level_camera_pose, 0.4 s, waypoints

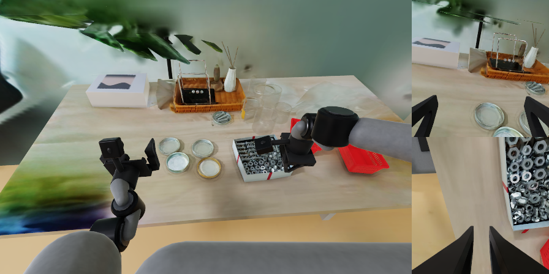R 242 481 345, 0 100 0, 5 0 100, 16. L -189 428 383, 0 0 100, 99 -15 0, 89. Base. Camera 613, 1 72 69, 100 -1 0
R560620336500600500505500600016 L453607346500500600599485500089 B500500500

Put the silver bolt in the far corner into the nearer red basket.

R560620336500600500505500600017 B519497515
